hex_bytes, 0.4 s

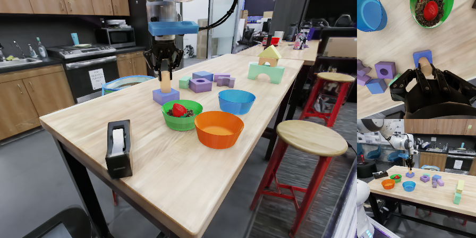R -50 174 617, 0 100 0, -93 0 -37, 36. Camera 266, -1 49 87, 100 1 0

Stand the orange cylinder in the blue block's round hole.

7F580987A800800800FF5
